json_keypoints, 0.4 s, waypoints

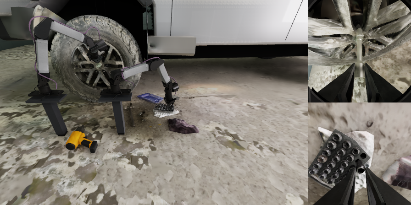R 250 -652 72, 5 -16 -99, -89 -45 3, 21. L 337 -16 485, 75 28 -60, -16 -81 -57, 22. Camera -878 -454 789, 86 -4 -51, -4 -100 0
{"right": {"points": [243.6, -632.4, 190.4, 268.0, -642.8, 71.6, 231.4, -661.0, 72.7]}, "left": {"points": [247.2, -49.2, 556.6, 333.9, -32.8, 472.8, 340.4, 0.8, 496.3]}}

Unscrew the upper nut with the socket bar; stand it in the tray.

{"right": {"points": [247.4, -623.7, 176.2, 259.7, -640.5, 57.6, 241.8, -649.3, 58.7]}, "left": {"points": [262.4, -52.2, 561.1, 351.9, -24.6, 485.4, 354.9, -8.9, 497.4]}}
